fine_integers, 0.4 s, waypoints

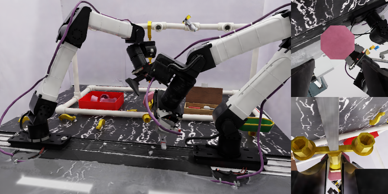R 89 -82 108, 34 45 -83, -31 88 35, 21. L 188 -40 164, -44 -48 -76, 7 -86 50, 92. Camera -589 -155 383, 94 15 -31, 16 -99 0
8933,-8160,10772,-3310,26438,5831,2057,18848,-3995,16373,25406,-749,-6105,9165

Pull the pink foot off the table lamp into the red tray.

9117,-8314,11716,-3462,26131,5618,581,18014,-3991,16780,25292,-435,-6958,9194
